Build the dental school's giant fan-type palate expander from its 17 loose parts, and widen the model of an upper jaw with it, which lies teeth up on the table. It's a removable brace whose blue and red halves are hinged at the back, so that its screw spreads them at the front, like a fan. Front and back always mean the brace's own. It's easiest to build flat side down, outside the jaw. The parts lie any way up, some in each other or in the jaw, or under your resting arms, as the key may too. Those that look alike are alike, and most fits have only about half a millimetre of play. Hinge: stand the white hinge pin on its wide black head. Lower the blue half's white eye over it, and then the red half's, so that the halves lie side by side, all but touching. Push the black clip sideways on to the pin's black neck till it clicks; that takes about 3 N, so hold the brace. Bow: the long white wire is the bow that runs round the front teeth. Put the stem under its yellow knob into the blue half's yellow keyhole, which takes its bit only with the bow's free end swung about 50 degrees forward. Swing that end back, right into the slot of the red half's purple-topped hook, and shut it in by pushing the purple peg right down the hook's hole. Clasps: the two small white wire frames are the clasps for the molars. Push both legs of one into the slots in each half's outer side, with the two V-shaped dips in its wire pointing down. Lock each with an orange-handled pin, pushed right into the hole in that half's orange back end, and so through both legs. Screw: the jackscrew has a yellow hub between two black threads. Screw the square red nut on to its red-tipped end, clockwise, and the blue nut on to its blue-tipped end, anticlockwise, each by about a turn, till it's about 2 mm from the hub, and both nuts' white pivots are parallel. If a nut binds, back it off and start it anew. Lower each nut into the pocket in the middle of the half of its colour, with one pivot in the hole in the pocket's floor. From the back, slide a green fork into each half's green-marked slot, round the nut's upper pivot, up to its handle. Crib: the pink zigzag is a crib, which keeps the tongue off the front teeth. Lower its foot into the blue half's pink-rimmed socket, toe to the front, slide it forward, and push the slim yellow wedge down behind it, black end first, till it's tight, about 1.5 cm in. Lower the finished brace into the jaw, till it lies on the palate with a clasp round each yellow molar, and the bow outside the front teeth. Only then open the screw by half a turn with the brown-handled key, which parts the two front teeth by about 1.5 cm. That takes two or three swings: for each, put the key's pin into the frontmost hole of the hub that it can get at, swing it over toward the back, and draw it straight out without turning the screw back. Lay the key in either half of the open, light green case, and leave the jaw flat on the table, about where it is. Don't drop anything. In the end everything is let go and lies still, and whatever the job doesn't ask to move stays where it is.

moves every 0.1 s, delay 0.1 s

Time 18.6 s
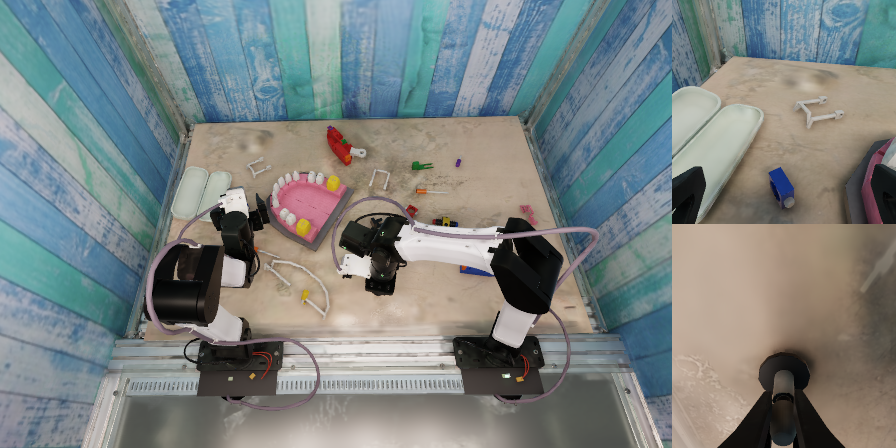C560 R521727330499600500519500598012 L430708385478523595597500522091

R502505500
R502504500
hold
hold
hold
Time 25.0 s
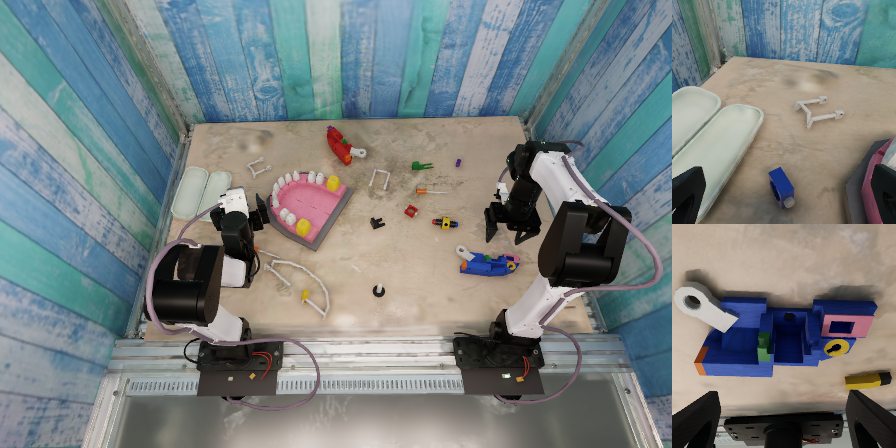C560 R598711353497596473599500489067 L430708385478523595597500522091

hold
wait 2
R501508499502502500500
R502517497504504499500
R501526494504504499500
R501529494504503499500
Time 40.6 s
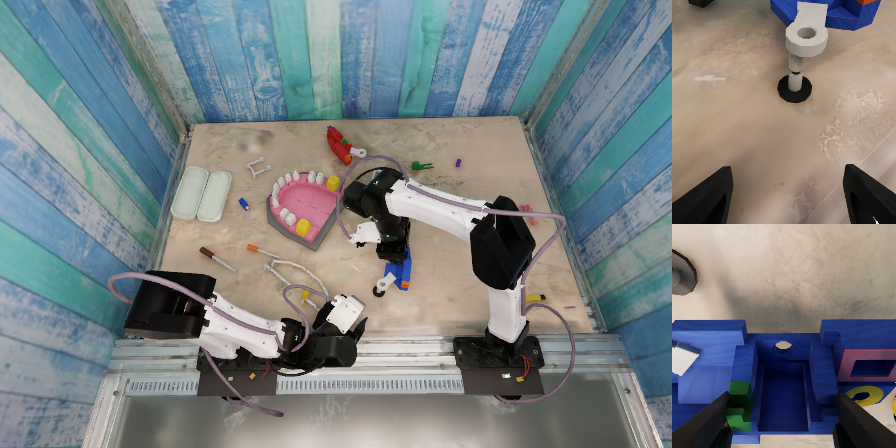C560 R534716347528596495519500598050 L507725314553554565578499437060

R496509503
R496507504501500503490
R495505504502500503490
R495506504502500503490
R495506504502500503490
R495505504502500503490
R495505504502500503490
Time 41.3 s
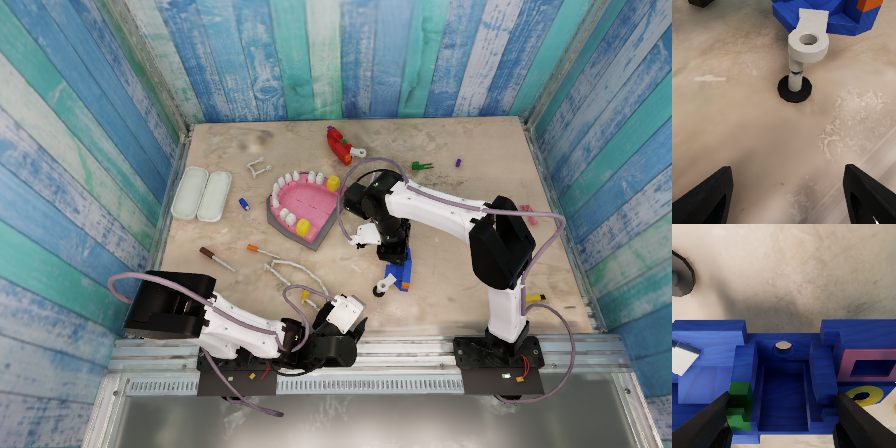C560 R535717347528596495518500598050 L507725314553554565578499437060

R496505504501500503490
R496505503
R496505503
R496505503502501502490
R496505503502501502490
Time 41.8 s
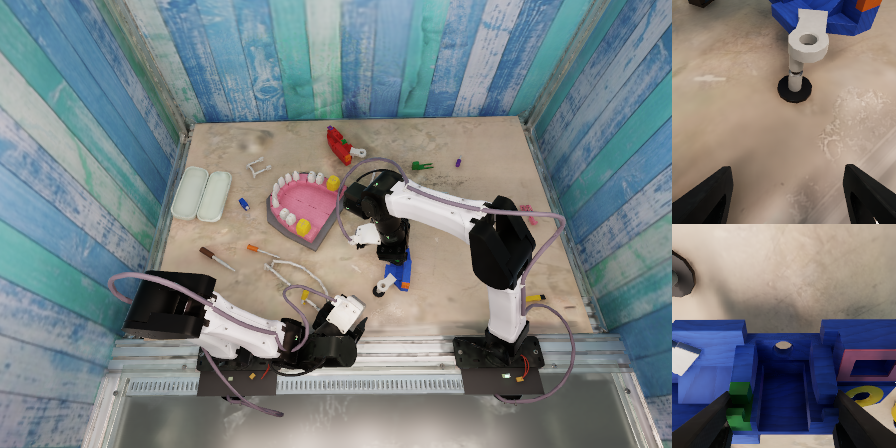C560 R534717347528596495517500599050 L507725314553554565578499437060

R497505503502501502490
R497505503502501502490
R497505503502501502490
R497505503502502502490
R497505503502502502490
R497505503502501502490
R499501501501501501490
R501497499500500500490
R500494500
R500492500
R500492500
R500492500
R500492500
R500492500
R500492500
R501493499
R502495498
R503497497
R503497498
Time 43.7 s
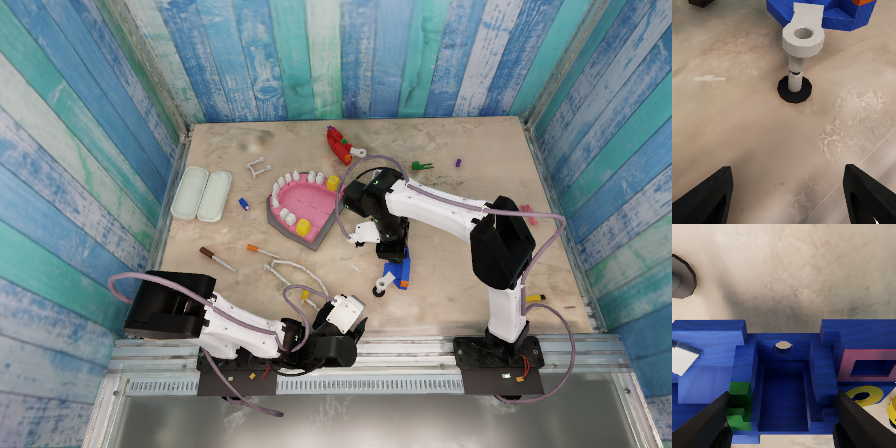C560 R534716347527596495517500599050 L507725314553554565578499437060

R502498498
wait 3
R498499501
R498500502502500502490
R497500503502501502490
R496500503503502502490
R496500503503502502490
R496501503503502502490
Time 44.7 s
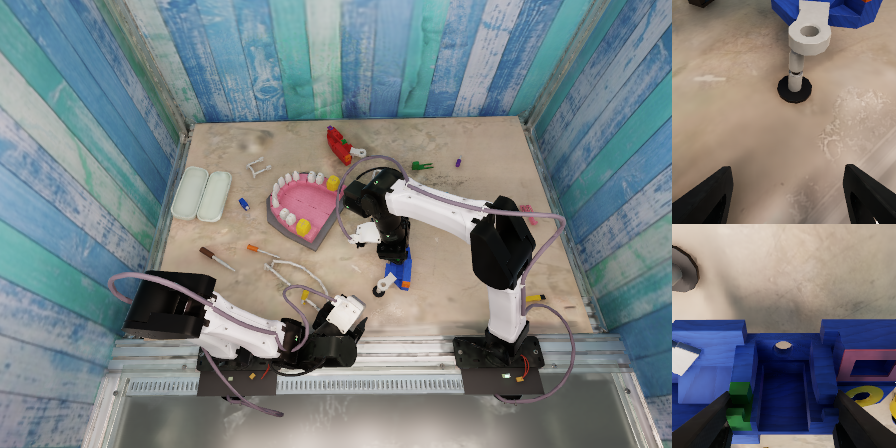C560 R534715347528596495517500598050 L507725314553554565578499437060

R496500504503501502490
R496500504503501502490
R496500503502501502490
R496500503502500502490
R496500503502500502490
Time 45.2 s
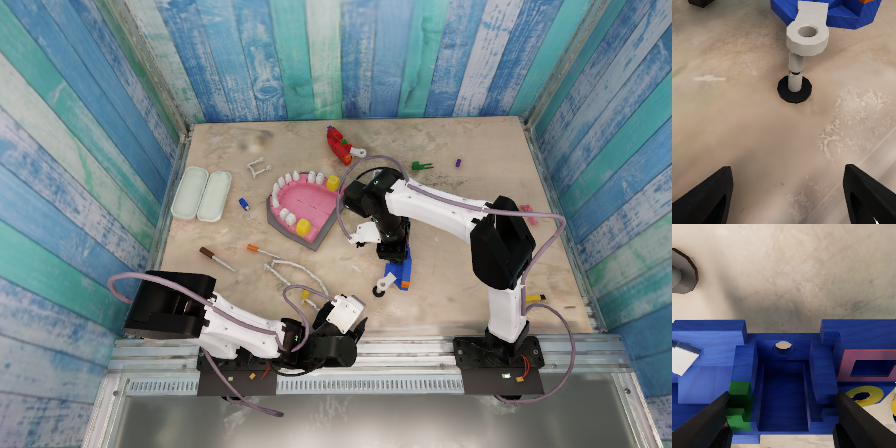C560 R534716347528596495518500598050 L507725314553554565578499437060

R497500503
R498500502
hold
hold
hold
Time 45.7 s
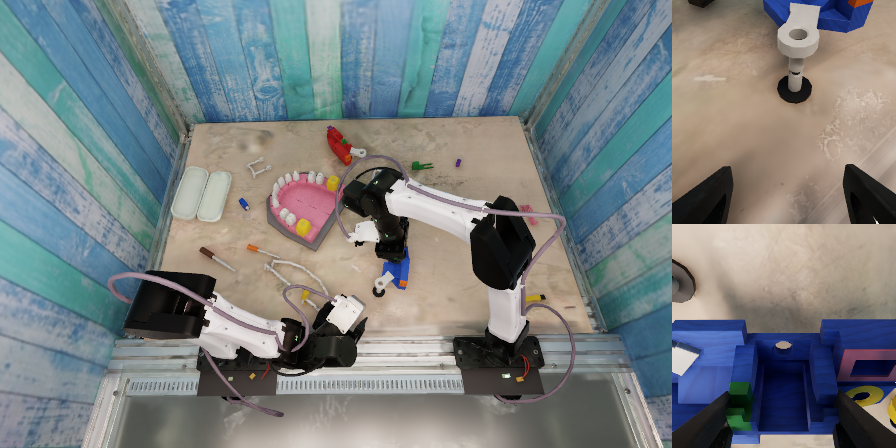C560 R533716348526596496518499598050 L507725314553554565578499437060

hold
R501500500
R501502500
R501503500
R501504499
R502505499
R502506498
R502506498
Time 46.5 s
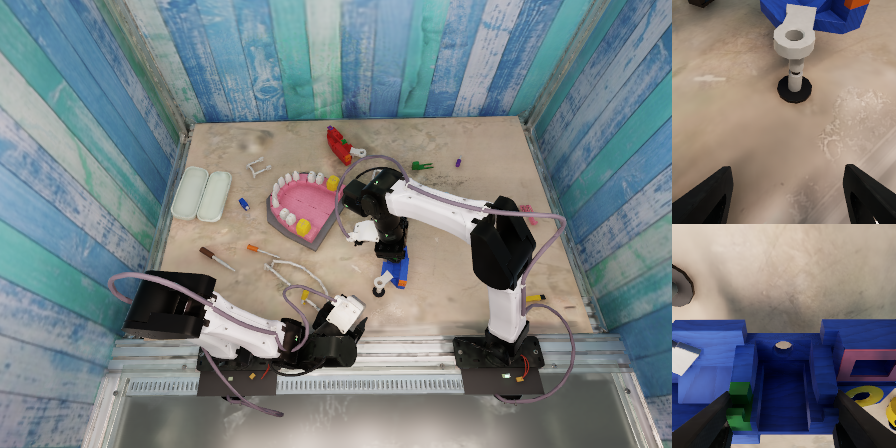C560 R533716348525597497518498598050 L507725314553554565578499437060

R502506499
R502506499
R502507498
R503506498
R503505498
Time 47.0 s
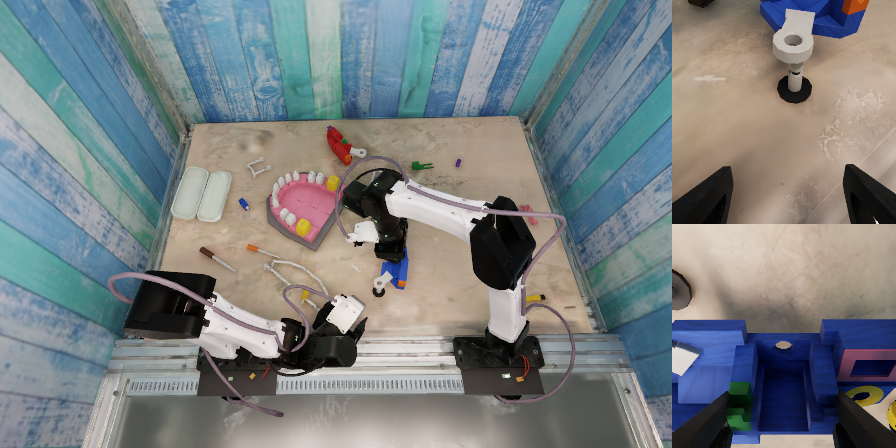C560 R533717348525597497518498598050 L507725314553554565578499437060

R503505498
R503506498
R503505498
R503505498
R502505498
R502505499
R502505499
R502505499
R502505499
R502505499
R502505499
R502505499
R502505499
R502503499
R503502498
R503501498
R504500498
R503500498
R503500498
R503500498
R503500498
R503500498
R503500498
R503500498
R503500498
R503500498
R503500498
R503500498
R503500498
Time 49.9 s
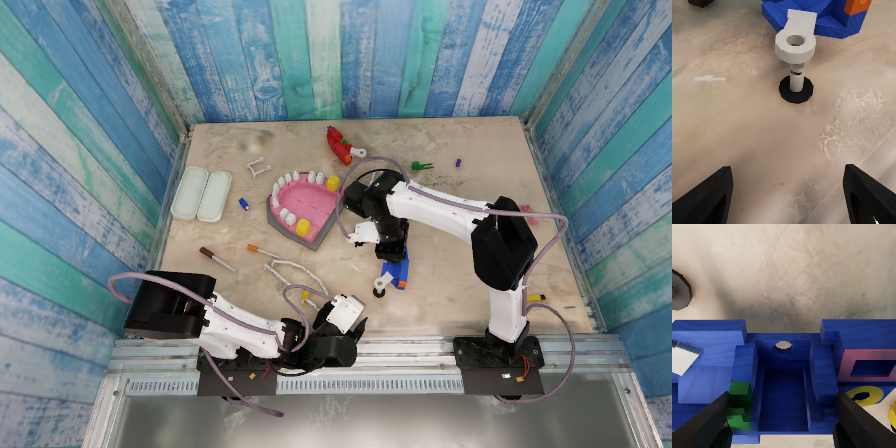C560 R533717348525597497518498598050 L507725314553554565578499437060

R502500499
hold
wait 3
R500497501
R500495501
R501495500
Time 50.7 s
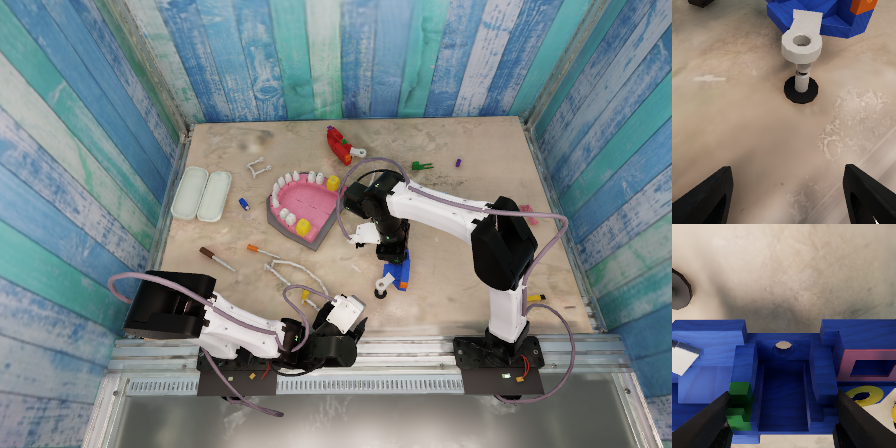C560 R534717347526596496518499598050 L507725314553554565578499437060

R501495499
R500496499
R499497499
R498496500
R497495500
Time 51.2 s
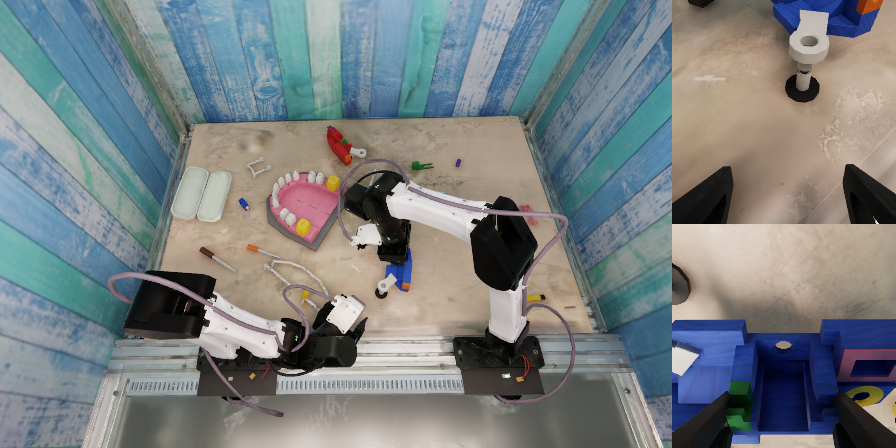C560 R535718347528596496518499598050 L507725314553554565578499437060

R497495501501500503490
R496495501501500503490
R496495501501500503490
R497495501501500503490
R497495501501500503490
R497495501501500503490
R497496501
R497498501
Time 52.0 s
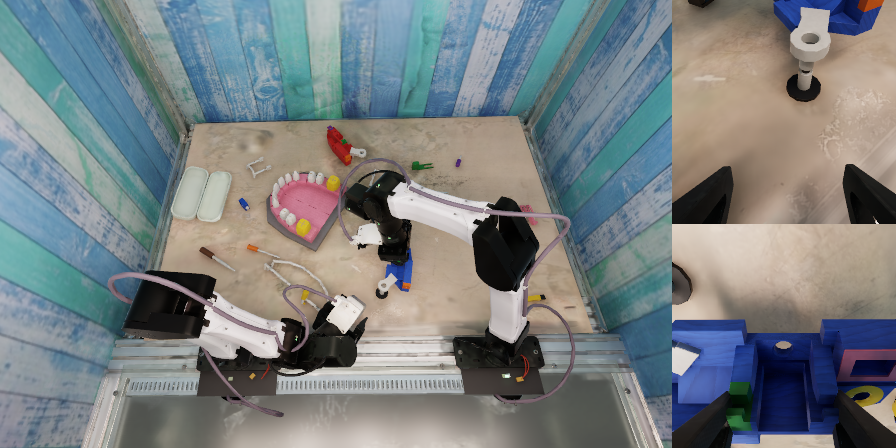C560 R535716347527596497518498598050 L507725314553554565578499437060

R497500501
R497500501
R498500501
R498500501
R498500501
R498500501
R498500501
R498500501
R498500501
R498500501
R499502501
R499503501
R499505501
R499506501
R500507500
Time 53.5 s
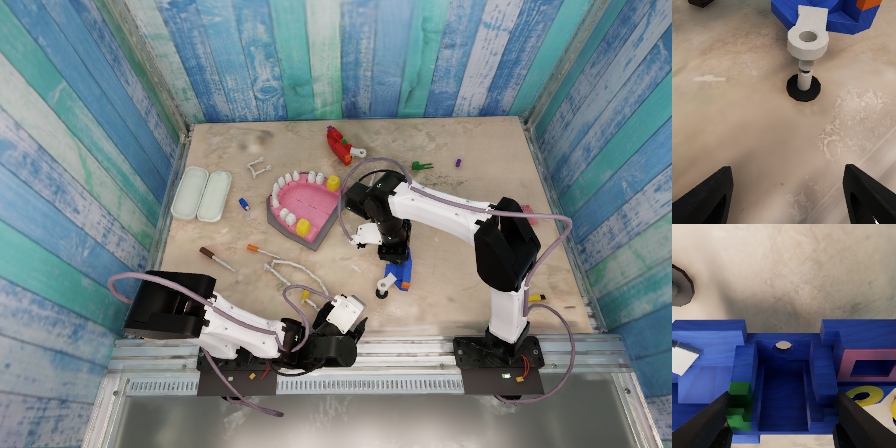C560 R534716347526597497518498598050 L507725314553554565578499437060

R501509499
R502509498
R503508498
R504507497
R504507497
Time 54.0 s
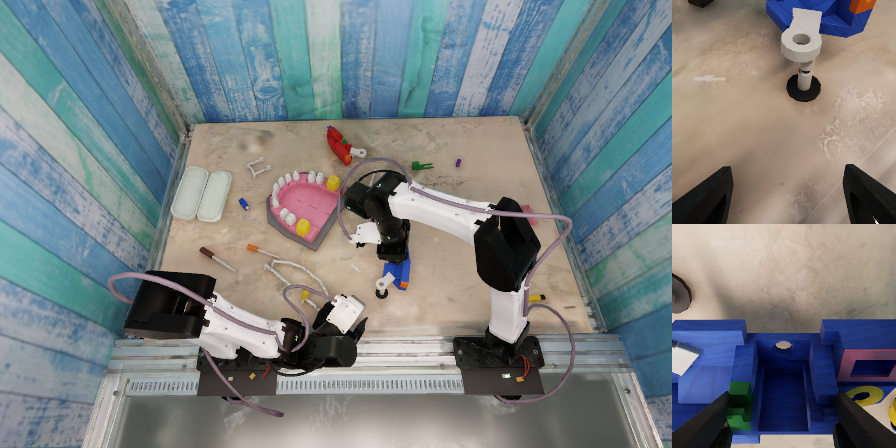C560 R534717348525597498518497598050 L507725314553554565578499437060

R504507497
R504507497
R503507498
R502506499
R502506500
R502506501
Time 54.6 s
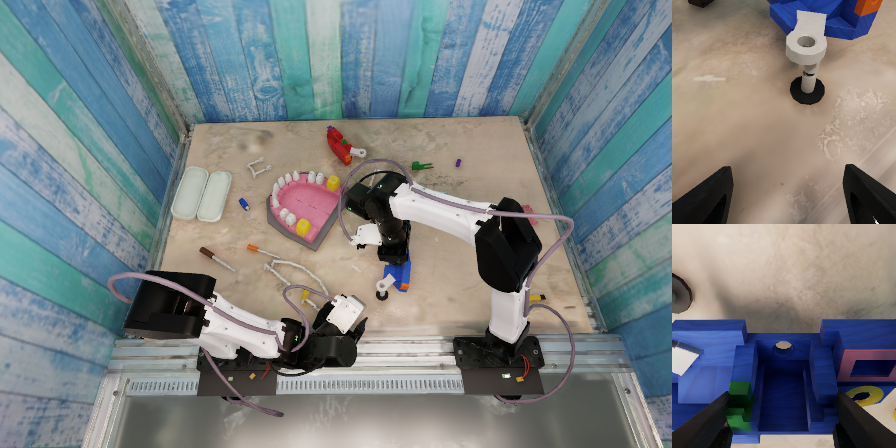C560 R534717347524597497518499598050 L507725314553554565578499437060

R502505501
R502505501
R502505501
R502505501
R501505501
R501505501
R502505501
R502505501
R502502501
R502500501
R502497501
R501494501
R502494500
R503494499
R504495498
R505495497
R505495497
R505495497
R504495498
R504495498
